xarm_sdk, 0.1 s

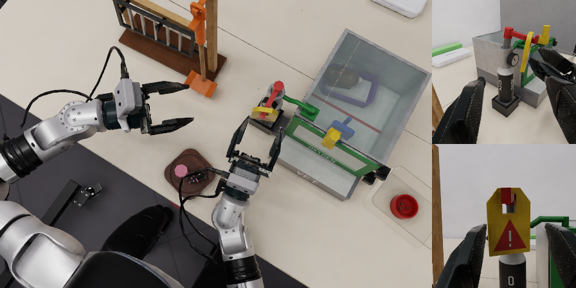R 353 -5 172, 87 14 47, 17 -99 -1, 55. L 311 129 200, 66 -75 0, -75 -66 0, 54. Camera 145 -36 849, 20 12 -97, 52 -85 0
right.set_servo_cartesian([352.9, -5.3, 172.0, -1.4, -62.1, -169.1])
right.set_gripper_position(568)
left.set_servo_cartesian([311.5, 128.9, 199.9, 42.2, -89.8, 88.9])
left.set_gripper_position(566)

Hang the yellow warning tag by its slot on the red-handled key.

right.set_servo_cartesian([329.8, -9.1, 167.9, -0.6, -61.3, -169.5])
right.set_gripper_position(581)
left.set_servo_cartesian([311.4, 128.8, 199.8, 67.2, -89.8, 63.9])
